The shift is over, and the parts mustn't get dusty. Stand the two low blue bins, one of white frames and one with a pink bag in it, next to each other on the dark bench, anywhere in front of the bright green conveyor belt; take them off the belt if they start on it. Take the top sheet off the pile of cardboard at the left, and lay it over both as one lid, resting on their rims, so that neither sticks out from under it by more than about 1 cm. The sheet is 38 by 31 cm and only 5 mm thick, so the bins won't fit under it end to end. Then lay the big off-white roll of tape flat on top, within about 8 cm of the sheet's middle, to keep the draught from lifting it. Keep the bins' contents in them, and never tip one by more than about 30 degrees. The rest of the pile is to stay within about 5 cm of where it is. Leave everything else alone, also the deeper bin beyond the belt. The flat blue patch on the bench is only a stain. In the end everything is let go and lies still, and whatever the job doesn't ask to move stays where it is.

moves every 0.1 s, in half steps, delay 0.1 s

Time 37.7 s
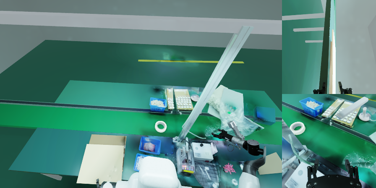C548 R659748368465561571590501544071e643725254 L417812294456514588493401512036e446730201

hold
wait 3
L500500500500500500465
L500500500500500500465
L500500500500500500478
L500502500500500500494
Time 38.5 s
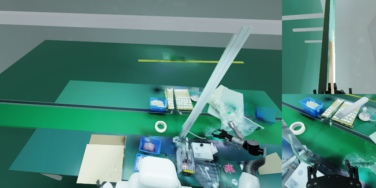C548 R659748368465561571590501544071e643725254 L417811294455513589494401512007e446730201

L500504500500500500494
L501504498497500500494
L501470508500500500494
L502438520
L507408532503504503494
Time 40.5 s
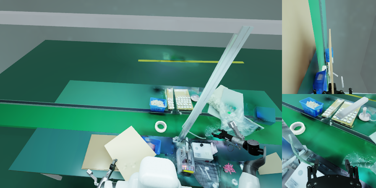C548 R659748368465561571590501544071e643725254 L456785327543510590503401510004e415720215

L556490542506540500497e462534557
L557492541504538498497e467538564
L555492541503538500497
L556492539503540500497
L555494541506538500497
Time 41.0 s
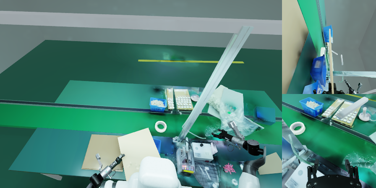C548 R659748368465561571590501544071e643725254 L471785335572510569507401508004e405727232

L556494542504538498497
L556494542504540498497
L554492545504538498497
L530490533504520498497
L521502525504514498497
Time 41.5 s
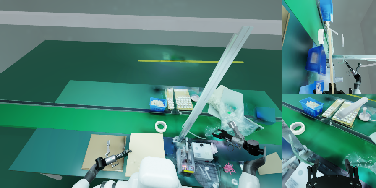C548 R659748368465561571590501544071e643725254 L485785344591510541509401505004e402738253

L524522515501516498497
L523518522503514497497
L516508519503508497497
L508506512
L503510505
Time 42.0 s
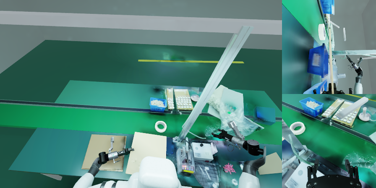C548 R659748368465561571590501544071e643725254 L489791347595510531510401504004e406746261

L503510503
L502506504
L500506503
L500508500
L500510500
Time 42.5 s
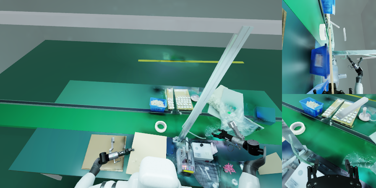C548 R659748368465561571590501544071e643725254 L489793347595509531508400503004e407748262

L502512501
L500512500
L500508500
L499506502
L499506502
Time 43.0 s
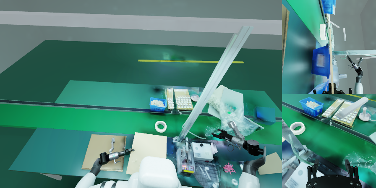C548 R659748368465561571590501544071e643725254 L490795347595508531508400503004e408749262

L497506500
L498504499
hold
hold
L500502500500500500540
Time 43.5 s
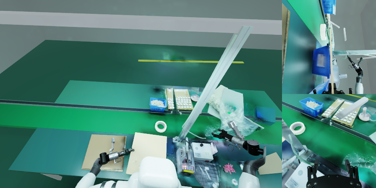C548 R659748368465561571590501544071e643725254 L490795347595509531508400503004e408749262

L500502500500500500540
L502492501501500496539
L502492501501500498520
L502496501500500500507
L500496500
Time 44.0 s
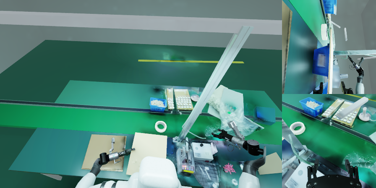C548 R659748368465561571590501544071e643725254 L490796347595509531509400503051e408749262

hold
hold
hold
L471500491
L442500482
L423496477
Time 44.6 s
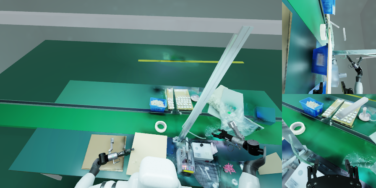C548 R659748368465561571590501544071e643725254 L486795346595508531508400502052e406746262

L418486473
L448454485
L478428495502502504500
L525430523514506517500
L556450552521506531500
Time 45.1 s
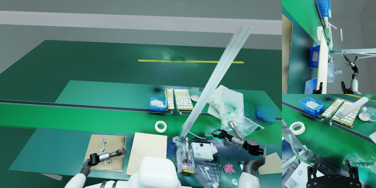C548 R659748368465561571590501544071e643725254 L474785344595511530512401501052e399735260

L574456570528506534500
L578466579533508536500
L582474580531508534500
L584474581531508534500
L585482579531508534500
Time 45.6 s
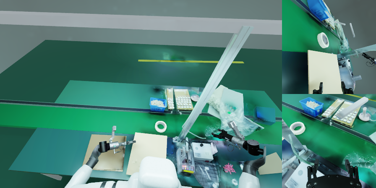C548 R659748368465561571590501544071e643725254 L491780362588537531544413478052e402740271

L585490579531508534500
L586500578531508534500
L585506579530508533500
L586516578528508534500
L586522578528508534500
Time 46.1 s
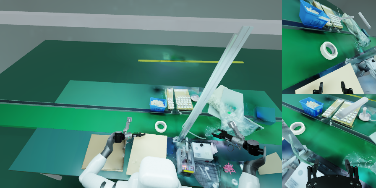C548 R659748368465561571590501544071e643725254 L510783382573556539568443454052e418751291

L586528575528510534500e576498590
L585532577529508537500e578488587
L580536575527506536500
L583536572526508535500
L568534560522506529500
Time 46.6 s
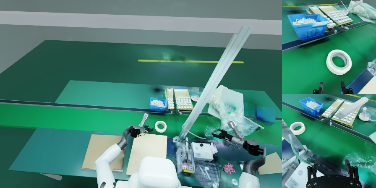C548 R659748368465561571590501544071e643725254 L530794402554567551578483440052e437751311

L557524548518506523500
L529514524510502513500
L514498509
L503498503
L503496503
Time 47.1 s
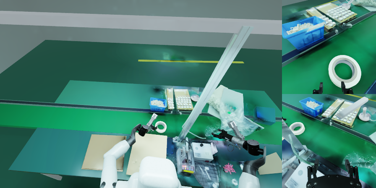C548 R659748368465561571590501544071e643725254 L538798410546568557578500437052e450749319

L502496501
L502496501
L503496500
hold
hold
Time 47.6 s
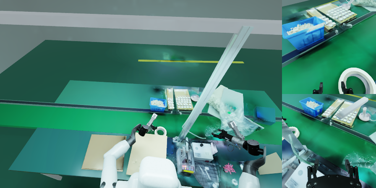C548 R659748368465561571590501544071e643725254 L538798410546568557578500437052e450749319

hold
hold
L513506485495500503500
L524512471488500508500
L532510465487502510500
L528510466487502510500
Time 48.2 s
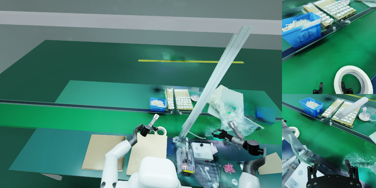C548 R659748368465561571590501544071e643725254 L542800406543573553578500437052e453749319

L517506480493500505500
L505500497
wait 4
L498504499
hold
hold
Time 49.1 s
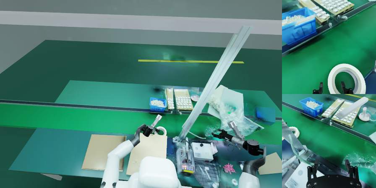C548 R659748368465561571590501544071e643725254 L544800403541576550577500437052e457749320

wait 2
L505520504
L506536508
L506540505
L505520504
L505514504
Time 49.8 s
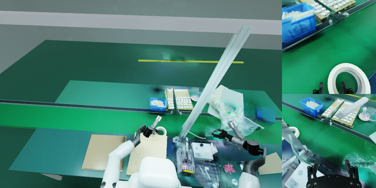C548 R659748368465561571590501544071e643725254 L545807404541576550578500437052e458749320

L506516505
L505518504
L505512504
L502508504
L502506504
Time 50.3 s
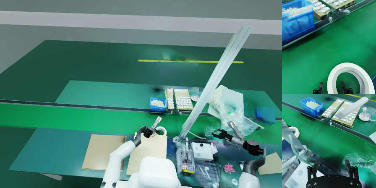C548 R659748368465561571590501544071e643725254 L546811405541576550578500437052e460749320

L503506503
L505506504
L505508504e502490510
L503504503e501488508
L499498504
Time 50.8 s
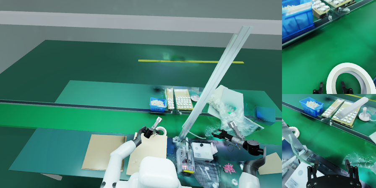C548 R659748368465561571590501544071e643725254 L547813405541576550577499437052e461749320

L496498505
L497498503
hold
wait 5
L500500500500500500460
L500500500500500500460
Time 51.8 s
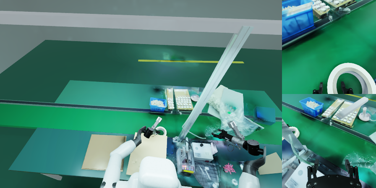C548 R659748368465561571590501544071e643725254 L547813405541576550577500437046e461748321

L500500500500500500461
L499500502500500500475
L500500500500500500475
L500500500500500500475
L500470500
L500440500
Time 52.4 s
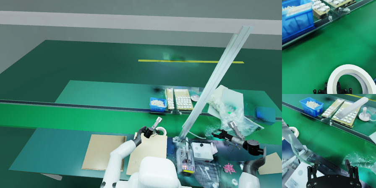C548 R659748368465561571590501544071e643725254 L546813405540577550577500437027e461748321

L506406505
L506390502
L494400479501510498490
L483416455503520497490
L474456441501524498490e418476501
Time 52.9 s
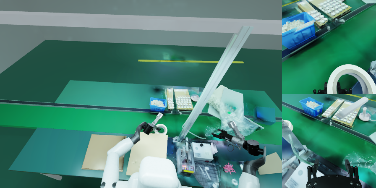C548 R659748368465561571590501544071e643725254 L545792402542577548574500433027e454745323

L473484436501526498490e418470499
L470498443502524501490
L471496441500524500490
L472494437501526498490
L472496443501524498490
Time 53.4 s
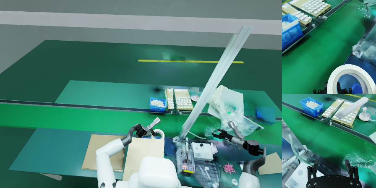C548 R659748368465561571590501544071e643725254 L538788386553577537557500418027e436739321

L471498441500524500490e444462489
L470496436502524501490e442458488
L474506426497526503490
L480520402490530502490
L484530379486534501490
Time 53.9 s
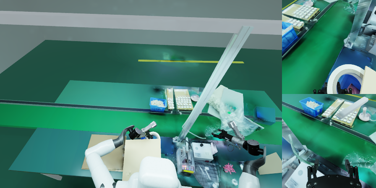C548 R659748368465561571590501544071e643725254 L528783379558574533543507410027e422730318

L487538361483534501490
L486546342482534503490
L497552348482524503490
L509556353482514500490
L516554354482512500490
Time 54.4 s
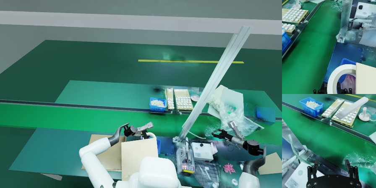C548 R659748368465561571590501544071e643725254 L522781377562575524528508404027e416722317

L520554355482512500490
L522554353482512500490
L522554353482512500490
L522554353482512500490
L522554353482512500490
L522554353482512500490
L522554353482512500490
L522554353482512500490
L522554353482512500490
L522554353482512500490
L500500500500500500490
hold
L506502502
L509502502
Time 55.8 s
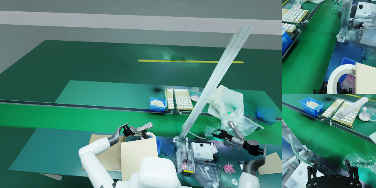C548 R659748368465561571590501544071e643725254 L521781377561575524528509404026e416722317

L507498501
L504498498
L504498498
L504498498
L505508507
L504518514
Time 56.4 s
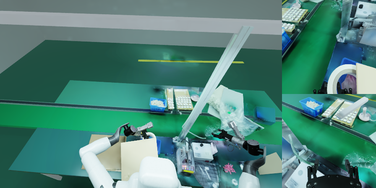C548 R659748368465561571590501544071e643725254 L522782378562575524527508404026e417722317

L501524517
L503526515
L503526515
L501526517
L501522524500496500490
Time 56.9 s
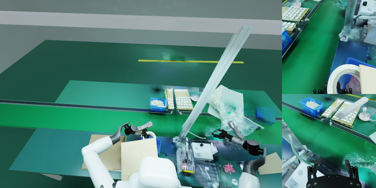C548 R659748368465561571590501544071e643725254 L522787383562575524527508404026e420724319

L498518530500494500490
L497510537498492499490
L495504540497490500490
L496500541500490500490
L497498544500490500490
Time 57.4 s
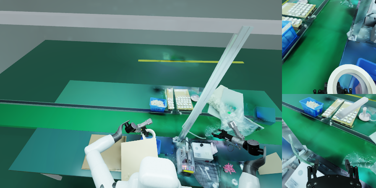C548 R659748368465561571590501544071e643725254 L521790391560575527533508406026e423725322

L498498527
L499496523500496500490
L499498526500494500490
L498498527501494498490
L500498516
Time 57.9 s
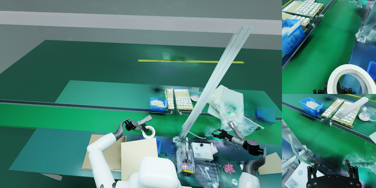C548 R659748368465561571590501544071e643725254 L520790399558575531539508408026e427725324

L500498513500496500490
L500498513
L500498513
L500498513500498500490
L501498511
